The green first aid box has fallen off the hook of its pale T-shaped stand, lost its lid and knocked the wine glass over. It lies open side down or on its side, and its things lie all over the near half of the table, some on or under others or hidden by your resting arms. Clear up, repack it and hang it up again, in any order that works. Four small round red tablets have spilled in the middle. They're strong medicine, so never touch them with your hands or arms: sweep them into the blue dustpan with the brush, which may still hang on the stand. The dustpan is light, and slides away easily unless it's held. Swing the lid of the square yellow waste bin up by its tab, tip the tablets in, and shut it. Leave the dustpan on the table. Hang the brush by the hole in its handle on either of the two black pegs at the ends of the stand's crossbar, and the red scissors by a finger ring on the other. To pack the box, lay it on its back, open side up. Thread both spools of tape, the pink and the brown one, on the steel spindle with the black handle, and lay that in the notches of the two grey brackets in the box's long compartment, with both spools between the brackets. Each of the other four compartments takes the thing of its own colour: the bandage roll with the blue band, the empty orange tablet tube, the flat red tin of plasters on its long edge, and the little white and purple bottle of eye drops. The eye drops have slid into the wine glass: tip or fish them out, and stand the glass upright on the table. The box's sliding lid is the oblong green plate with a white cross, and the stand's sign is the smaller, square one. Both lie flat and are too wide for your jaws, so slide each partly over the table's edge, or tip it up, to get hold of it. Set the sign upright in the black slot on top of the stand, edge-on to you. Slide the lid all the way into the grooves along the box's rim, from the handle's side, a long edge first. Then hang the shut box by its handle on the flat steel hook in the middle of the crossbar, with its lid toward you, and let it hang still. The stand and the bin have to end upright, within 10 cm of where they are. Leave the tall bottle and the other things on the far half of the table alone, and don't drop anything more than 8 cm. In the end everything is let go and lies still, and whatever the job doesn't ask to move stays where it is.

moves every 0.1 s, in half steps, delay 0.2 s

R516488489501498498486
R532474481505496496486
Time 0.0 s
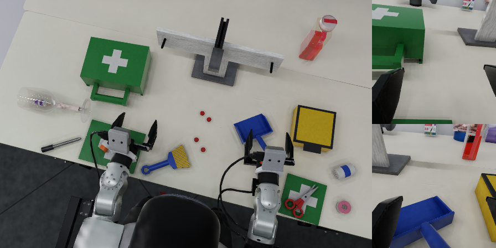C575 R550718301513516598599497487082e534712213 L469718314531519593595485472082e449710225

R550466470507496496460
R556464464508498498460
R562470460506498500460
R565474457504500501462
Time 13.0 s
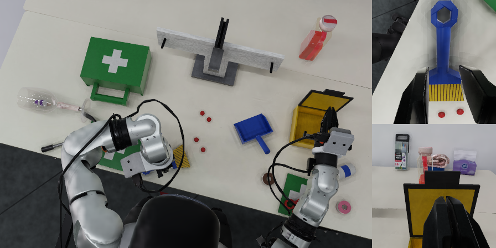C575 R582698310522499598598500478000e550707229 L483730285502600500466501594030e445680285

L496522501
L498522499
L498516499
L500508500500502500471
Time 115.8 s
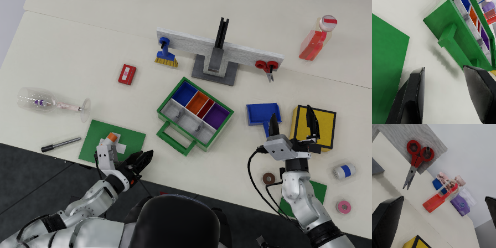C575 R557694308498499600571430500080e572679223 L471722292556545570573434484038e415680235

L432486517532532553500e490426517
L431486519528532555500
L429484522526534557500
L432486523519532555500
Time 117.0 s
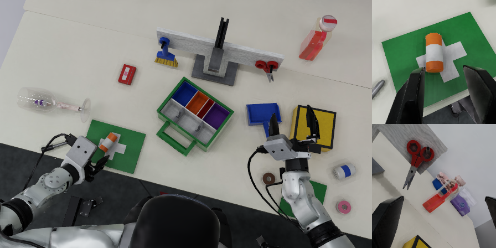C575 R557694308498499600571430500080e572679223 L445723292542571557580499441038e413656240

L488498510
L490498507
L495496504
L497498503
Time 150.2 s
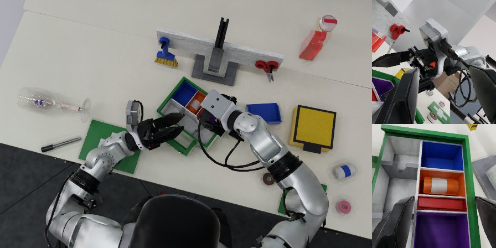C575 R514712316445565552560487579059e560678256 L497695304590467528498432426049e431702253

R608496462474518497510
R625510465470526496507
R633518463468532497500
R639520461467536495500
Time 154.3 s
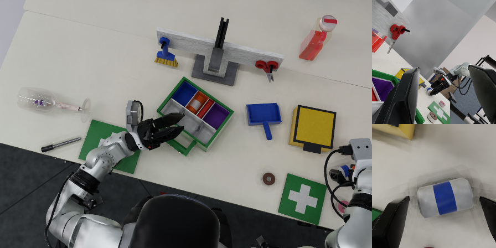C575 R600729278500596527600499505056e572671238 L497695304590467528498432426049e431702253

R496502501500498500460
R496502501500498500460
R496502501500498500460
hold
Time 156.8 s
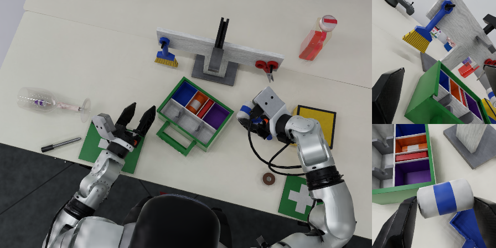C575 R529709314439562549567508574051e565676250 L473706318547501588563430467081e430703237

R376482553537488500490
R385488551534492495490
R409498546528496490490
R420502541524498489490
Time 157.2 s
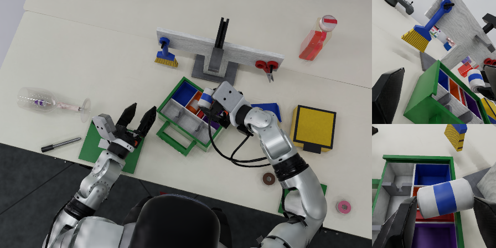C575 R507709323434551555561493579051e555683258 L473706318547501588563430467081e430703237

R456498529517500493490
R480490516512500497490
R498484509508500500490
R493482504506498500490
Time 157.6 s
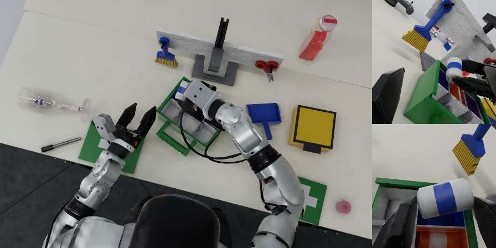C575 R498711327437550559560484578051e548685262 L473706317547501588563430467081e430703237

R493482504504498501490
R493482504
R493484504
R494488502
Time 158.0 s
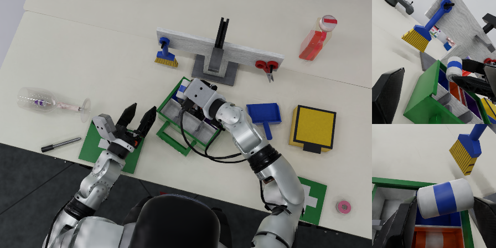C575 R498710328437549560560483578051e548685262 L473706317547501588563430467081e430703237

R496494501
R498496501
hold
hold
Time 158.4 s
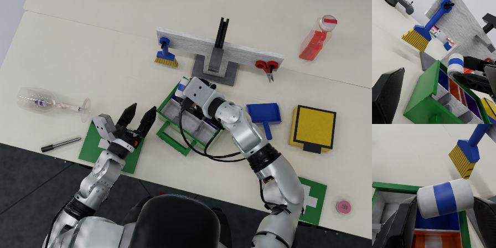C575 R498709328436548560560482578051e548685263 L473706317547501588563430467081e430703237

hold
hold
R500512500
R500520500
R502524499502502501490
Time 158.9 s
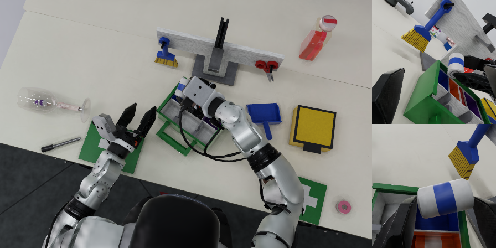C575 R498709328436548560560482578051e548685262 L473706317547501588563430467081e430703237

R502526499
R502522499
R500522500
R501524498
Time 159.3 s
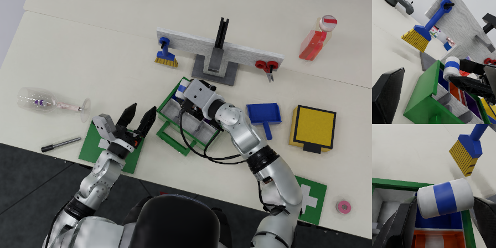C575 R498712328436547561561482577051e547687262 L473706317547501588563430467081e430703237

R499522498
R499514498499500498514
R499510498499498498505
R499508498
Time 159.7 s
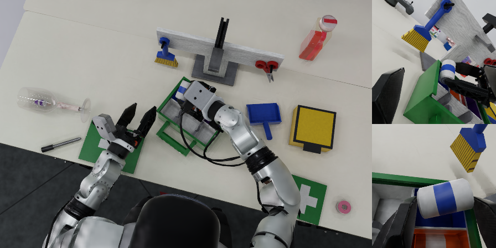C575 R498715328437547561561482577055e547688261 L473706317547501588563430467081e430703237

R499506498
R499504496
R499504496
hold
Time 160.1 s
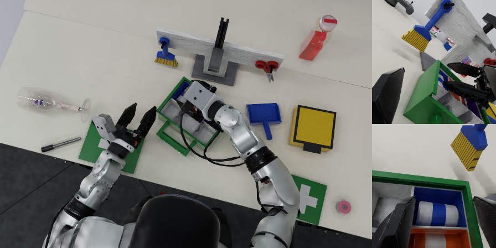C575 R498716328436547561560482578056e547688262 L473706317547501588563430467081e430703237

hold
hold
hold
hold
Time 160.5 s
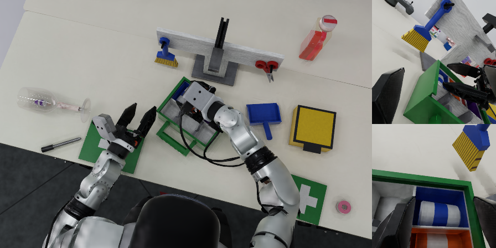C575 R498716328436548560560481578056e548688261 L473706317547501588563430467081e428702236

R513492488 L489514489502514516477
R525482478 L477528477505526534477
R538470465 L465538470505536548460
R536462459 L460538468506540552469
R521470471 L457536466504544553482
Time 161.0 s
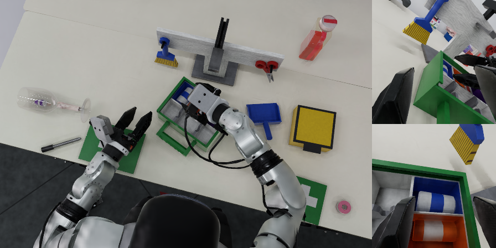C575 R503714325438549561560480577056e551687259 L471710314557508581569441457048e424697236

R502482485 L453536467502544553500
R495492497 L450532468500544552500
R498496501 L445530468499544554500
L441528469494542554500
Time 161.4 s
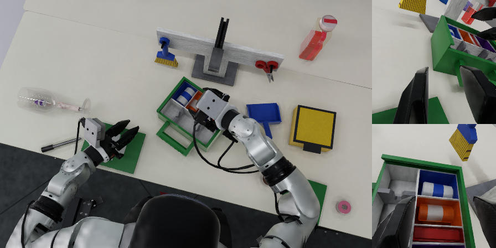C575 R505711321437548560559480578056e556686256 L464717306572529563569464437030e417686238

L438524472492542554500
L433520475490542553500
L429518476490540555500
L420514483488536555500
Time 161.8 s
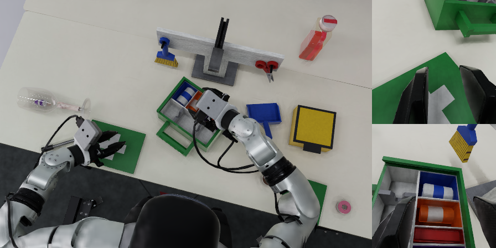C575 R505710321436548561560481578056e556686256 L455723299573556539557480421030e413674242

L415510486487534558500
L400504499488530561500
L390500506489524563500
L380494515489518565500
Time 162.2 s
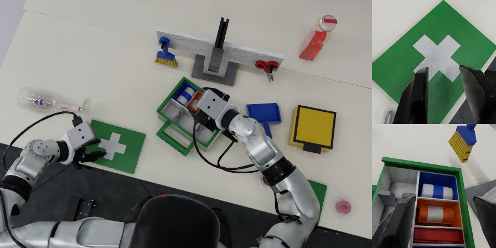C575 R505710322436548561560481578056e556686256 L442726294557581516542488410030e413665247

L374488517490514567500
L378482517492510562500
L386480517495508557500
L401478517497504551500
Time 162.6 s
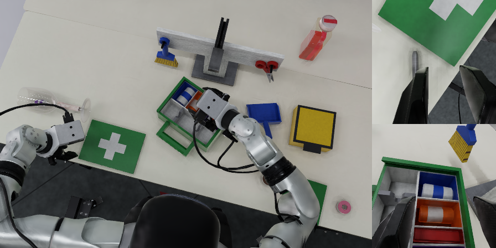C575 R505710322436548561560481578056e556686256 L422726293524597503533494406030e415659252

L411478515496504547500
L441482510500500529500
L465486510502498516500
L483492507504496505500
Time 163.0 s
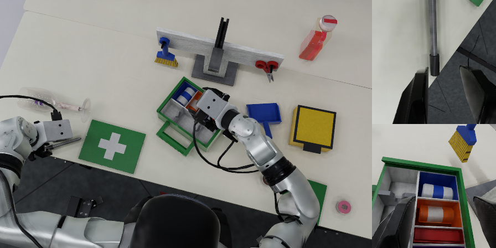C575 R505710322436548561560481578056e556686256 L409724295499600498529499404030e416657254

L490492509503496503500
L492492508
L492492508
L494494508
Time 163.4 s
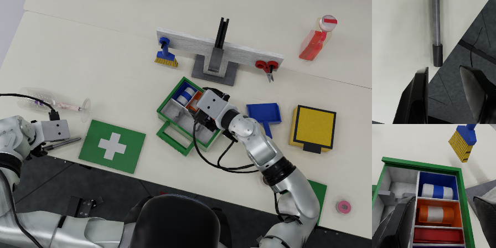C575 R505710322436548561560481578056e556686256 L408724294497600499529499404030e416657254

L496496507
L499498504
hold
hold
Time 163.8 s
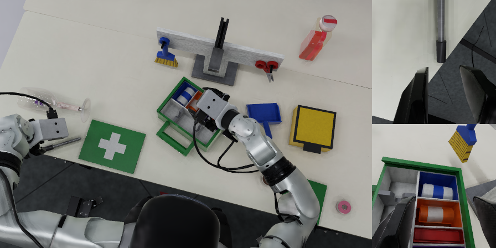C575 R505710321436548561560481578056e556686256 L407723295496600499530500405030e416656255

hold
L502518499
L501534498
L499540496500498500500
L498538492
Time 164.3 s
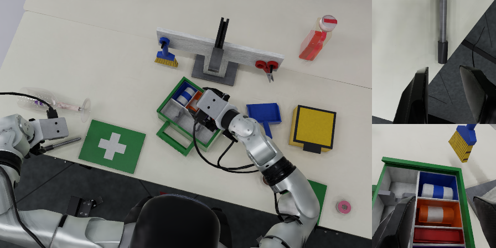C575 R505710321436548561560481578056e556686256 L407725296495600500529501404030e417655257

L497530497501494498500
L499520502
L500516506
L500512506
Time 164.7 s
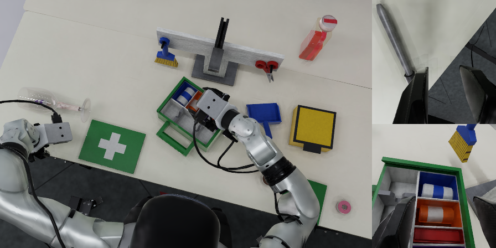C575 R505710321436548561560481578056e556686256 L407731294495600497531499405030e422653263

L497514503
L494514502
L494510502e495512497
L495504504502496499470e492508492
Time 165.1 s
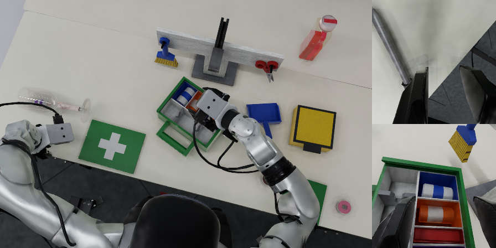C575 R505710321436548561560481578056e556686256 L407734294496600498531499405030e423655265

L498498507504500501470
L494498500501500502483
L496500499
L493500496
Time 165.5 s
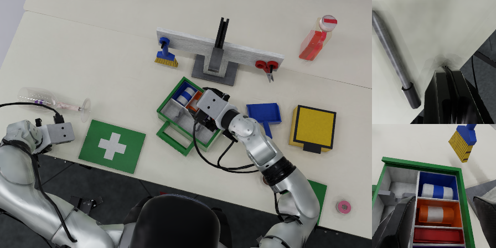C575 R505710321436548561560481578056e556686256 L408734295497600500531501405000e422656265

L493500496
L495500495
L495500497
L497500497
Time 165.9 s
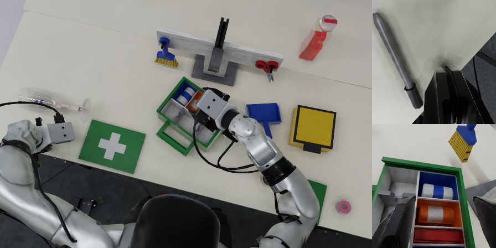C575 R505710321436548561560481578056e556686256 L407734295496600500531501405000e422656265

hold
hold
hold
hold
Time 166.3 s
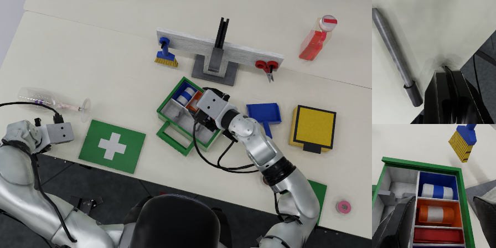C575 R505710321436548561560481578056e556686256 L407734295496600499531501405000e421655264

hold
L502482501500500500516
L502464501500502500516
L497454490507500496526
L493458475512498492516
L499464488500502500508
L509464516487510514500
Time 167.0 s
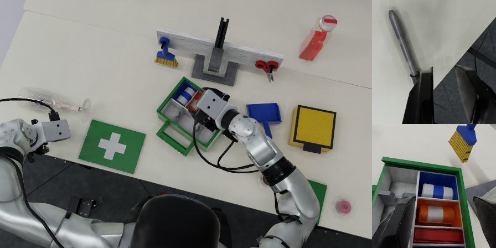C575 R505710321436548561560481578056e556686256 L406728293501600505536504407028e418655258

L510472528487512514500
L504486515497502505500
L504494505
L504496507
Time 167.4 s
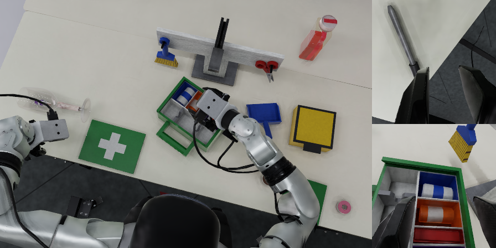C575 R505710321436548561560481578056e556686256 L407724294496600499531500405029e416656255

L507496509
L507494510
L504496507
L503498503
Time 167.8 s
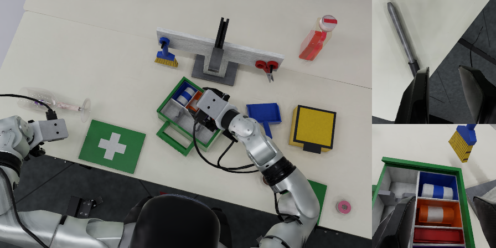C575 R505710321436548561560481578056e556686256 L407724295496600499532501405029e416655255

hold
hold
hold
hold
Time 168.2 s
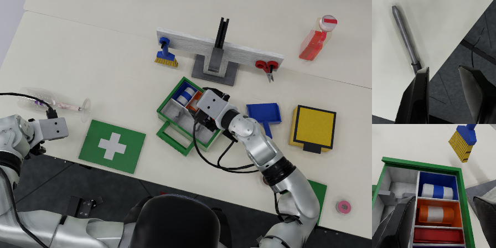C575 R505710321436548561560481578056e556686256 L407723295496600500531501405029e416655255

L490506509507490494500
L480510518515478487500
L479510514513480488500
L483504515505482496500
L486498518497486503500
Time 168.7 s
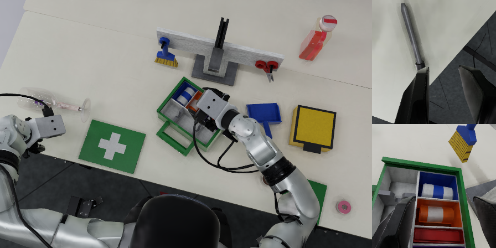C575 R505710321436548561560481578056e556686256 L405724297501600505539505408029e418655257

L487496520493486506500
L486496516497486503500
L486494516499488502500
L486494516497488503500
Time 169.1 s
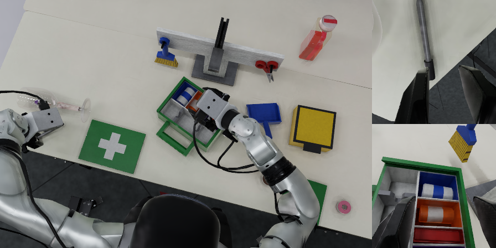C575 R505710321436548561560481578056e556686256 L404724301498600502545503411029e422654263

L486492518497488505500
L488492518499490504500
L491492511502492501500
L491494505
